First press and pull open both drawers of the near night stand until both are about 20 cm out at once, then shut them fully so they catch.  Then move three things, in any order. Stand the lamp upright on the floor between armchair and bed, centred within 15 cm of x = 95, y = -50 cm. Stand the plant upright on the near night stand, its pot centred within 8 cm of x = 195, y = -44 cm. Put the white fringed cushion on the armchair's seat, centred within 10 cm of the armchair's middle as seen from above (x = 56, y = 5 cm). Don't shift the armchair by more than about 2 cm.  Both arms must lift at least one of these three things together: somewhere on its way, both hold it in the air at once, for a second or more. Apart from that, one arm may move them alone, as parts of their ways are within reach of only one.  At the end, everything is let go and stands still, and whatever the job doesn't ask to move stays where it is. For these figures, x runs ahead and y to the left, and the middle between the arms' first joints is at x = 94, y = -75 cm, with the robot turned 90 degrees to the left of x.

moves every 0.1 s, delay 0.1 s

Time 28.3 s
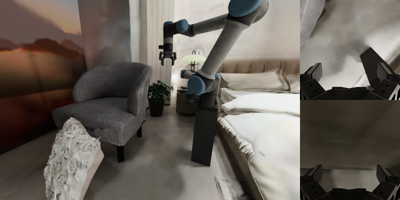C514 R661622677548571552587467464085 L537491506503600499593497536085

R504500512
R504499513
R504499513
R504498513
R504499512
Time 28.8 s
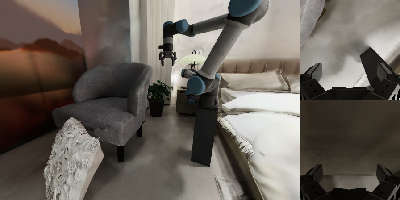C514 R663623681548571552587467464085 L537491506503600499593497536085

R504499512
R504499512
R503499510
R503499510
R503498511
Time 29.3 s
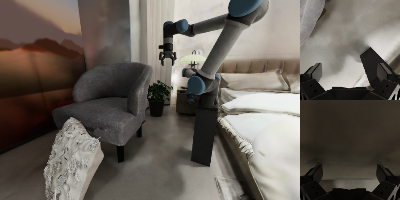C514 R664623686548571552587467464085 L537491506503600499593497536085

R504498513
R504498513
R504498513
R504498513
R504498514
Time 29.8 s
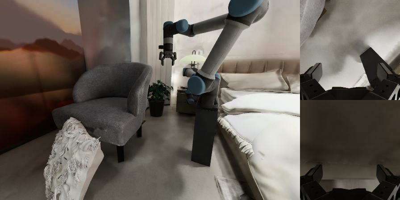C514 R666623690548571552587467464085 L537491506503600499593497536085

R504498514
R504498514
R504498513
R504498513
R504498513
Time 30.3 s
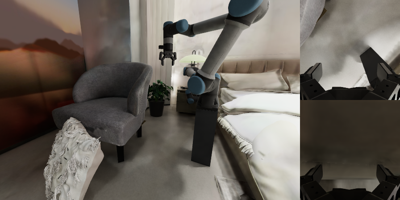C514 R667623695548571552587467464085 L537491506503600499593497536085

R504498511
R504498511
R504498512
R504498513
R504498513
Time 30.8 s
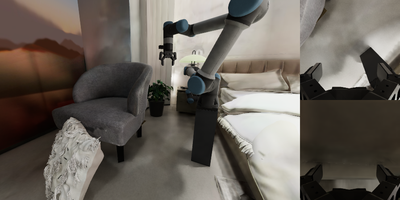C514 R669623699548571552587467464085 L537491506503600499593497536085

R504498513
R504498514
R504498514
R504498513
R504498513
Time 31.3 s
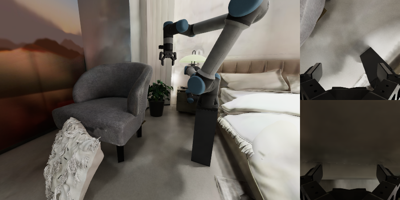C514 R670623704548571552587467464085 L537491506503600499593497536085

R504498513
R505498514
R505498514
R504498511
R503498511
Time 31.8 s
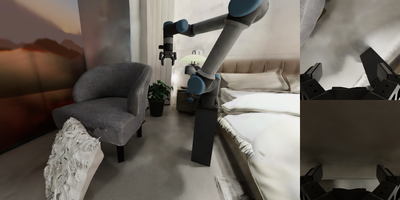C514 R672623708548571552587467464085 L537491506503600499593497536085

R504498511
R504498513
R505497513
R504497514
R505497514
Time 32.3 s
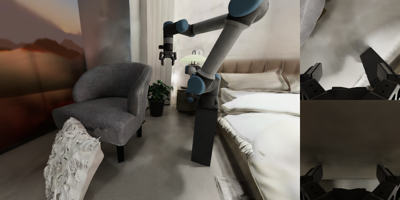C514 R673623712548571552587467465085 L537491506503600499593497536085

R505497514
R505497514
R505497514
R505497514
R505497514
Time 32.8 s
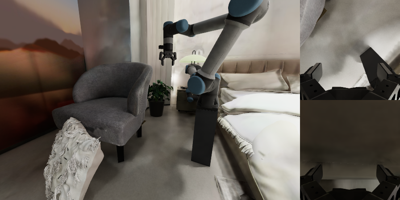C514 R675623717548571552587467465085 L537491506503600499593497536085

R505497514
R504497511
R504497511
R504497512
R505497514
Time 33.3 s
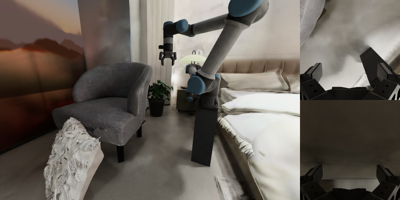C514 R676623721548571552587467465085 L537491506503600499593497536085

R505497514
R505497514
R505497514
R505497514
R505497514
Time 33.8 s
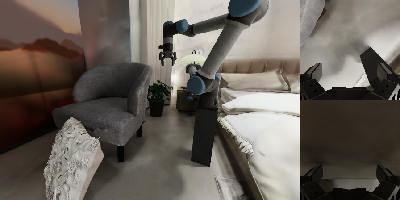C514 R678623726548571552587467465085 L537491506503600499593497536085

R505496514
R506496514
R506496514
R506496514
R505496512
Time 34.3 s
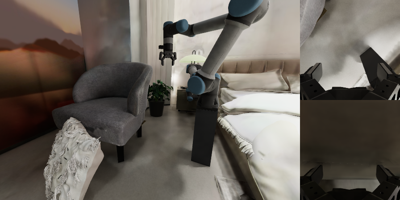C514 R679623730548571551588467465085 L537491506503600499593497536085

R504496510
R503496508
R503496508
R503496508
R503495508
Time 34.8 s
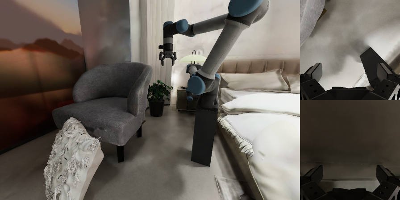C514 R680623733548571551588467465085 L537491506503600499593497536085

R503495507
R503495507
R500500500500500500500
hold
R500499499
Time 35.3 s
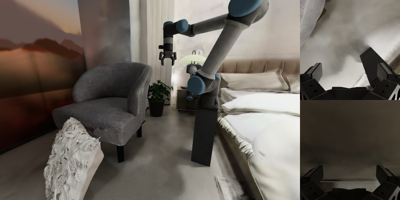C514 R680624733548572551588467465085 L537491506503600499593497536085

R501498502
R500498501501498500500
R500498500501496500500
R500498499500495500500
R500499499500495500500
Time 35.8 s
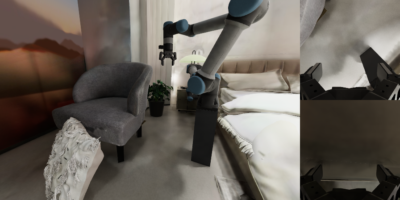C514 R680624732546572553589467468085 L537491506503600499593497536085

R500499498500495500500
R500499499501495500500
R500499498500496500500
hold
hold
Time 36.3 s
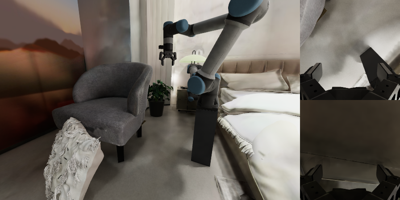C514 R680624732542572556591467474085 L537491506503600499593497536085

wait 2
R501499501
R501500502
R501500503
R501499504
R501500503
R501500503
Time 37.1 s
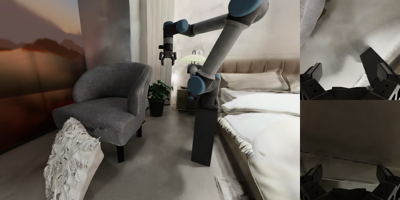C514 R680624732542572556591467474085 L537491506503600499593497536085

R501499504
R502499504
R502500504
R502499504
R501499505
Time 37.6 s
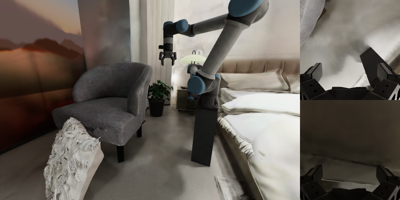C514 R680624733542572555591467474085 L537491506503600499593497536085

R501499504
R501499505
R500500500
hold
R500500499
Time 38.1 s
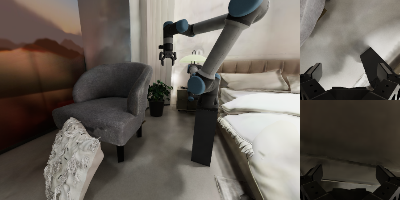C514 R681624733542572555591467474085 L537491506503600499593497536085

hold
R498496494
R496491487
R492472477
R490456472
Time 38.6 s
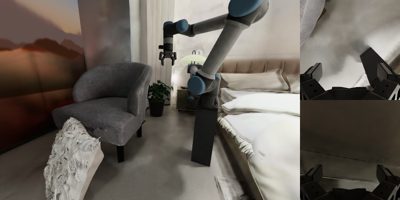C514 R680622730542572555591467474085 L537491506503600499593497536085

R492464480
R497483492
hold
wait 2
R498492498
R497485496
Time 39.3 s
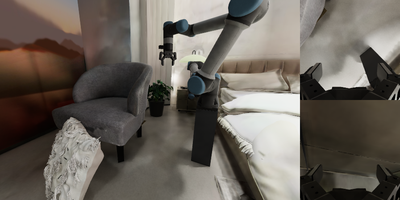C514 R678612724542572556591467474085 L537491506503600499593497536085

R494466491
R492453488
R490440485
R490439484
R490437485
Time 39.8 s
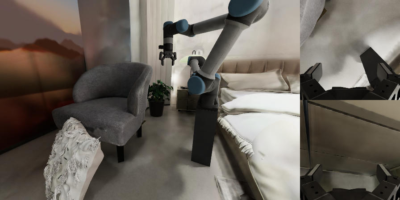C514 R675594719542572556591467474085 L537491506503600499593497536085

R491437486
R492436488501499501500
R493436489502499502500
R494436492504498503493
R495435494504498503493
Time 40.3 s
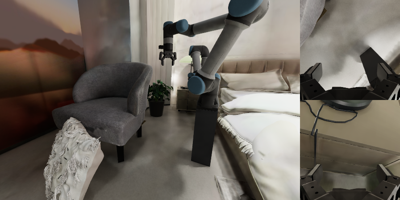C514 R671565713540571557591469475085 L537491506503600499593497536085

R497435497505498504489
R498435499506498504495
R499435500507497504491
R498435500506497504495
R499435500506497505490
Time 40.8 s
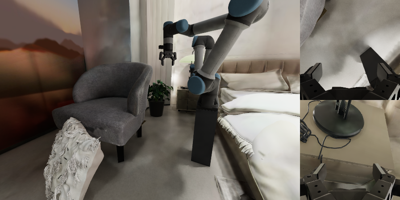C514 R670535713534568565594476476071 L537491506503600499593497536085

R499435501506497505495
R500434501507497505490
R499433502507497504495
R499434501507497504490
R499434502507497504495
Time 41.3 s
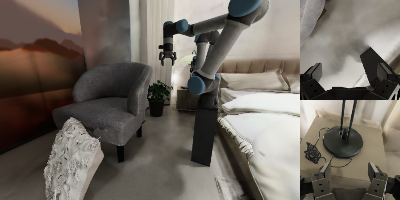C514 R669505713526563574596485478059 L537491506503600499593497536085

R500434502507497505490
R500433503507497505495
R501434505506497504491
R502435507506498504500
R503436511505498503493
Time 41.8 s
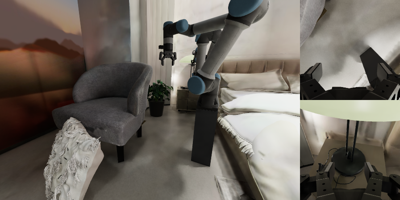C514 R669476714518556581598494482047 L537491506503600499593497536085

R504438514505498503500
R506439519503498502495
R508441522503499502500
R509442526
R510445529502499502500
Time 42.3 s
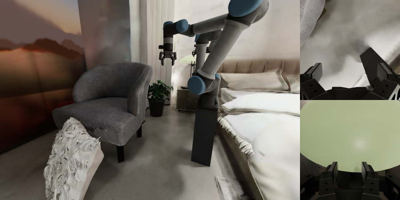C514 R671448721514551585599498484040 L537491506503600499593497536085

R511446533
R513448536
R513448538
R513449539
R513449539
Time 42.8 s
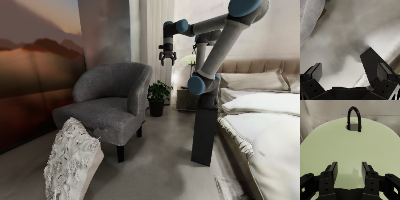C514 R676423736513550586599500485040 L537491506503600499593497536085

R513450539
R509469525
R504488512
R501503501
hold
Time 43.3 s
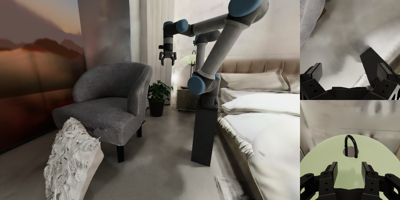C514 R680408748513550586599500485040 L537491506503600499593497536085

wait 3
R501504505499499500500
R504511517498494499500
R508522532497487499500
R514530543498481499500
R518535547499478500500
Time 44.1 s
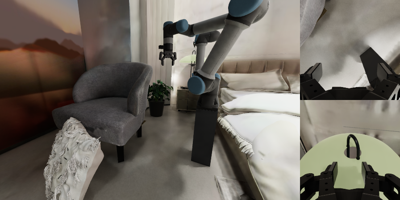C514 R682413755505552585600499495040 L537491506503600499593497536085

R522535545500478501500
R523532538502480501500
R521525529503483501500
R515516518502489501500
R508507509501495501500
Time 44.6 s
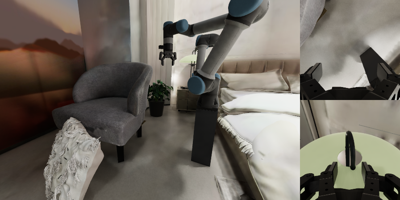C514 R691427771480551584597500524040 L537491506503600499593497536085

R503502503
hold
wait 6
R499503503
R497504506
R496505508
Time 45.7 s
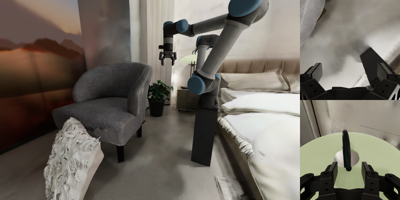C514 R693429773475550583596500528040 L537491506503600499593497536085

R496504508
R496504507
R496503506
R496502505
R497502505
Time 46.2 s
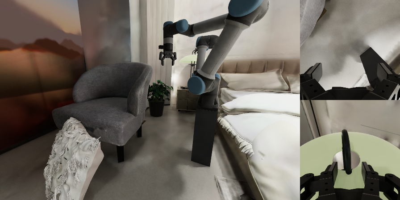C514 R692431776475550583596501528040 L537491506503600499593497536085

R497502505
R497502504
R496502504
R496502504
R496502504
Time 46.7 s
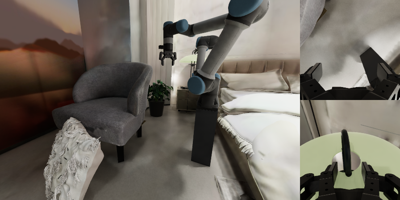C514 R691432778475550583596501528040 L537491506503600499593497536085

R497501503
R497501503
R497500503
R497501503
R497501503
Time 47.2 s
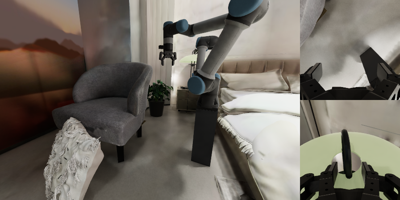C514 R691433779475550583596501528040 L537491506503600499593497536085

R497501503
R497501502
R497501502
R497501502
R497502503
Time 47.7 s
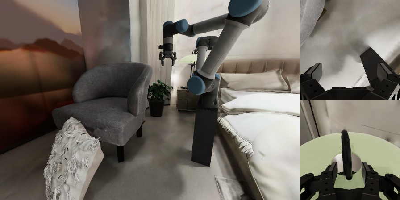C514 R690433780476550583596501528040 L537491506503600499593497536085

R497501503
R497501502500500499461
R498500501500500499461
R498500500500500500462
R498499500500500500476
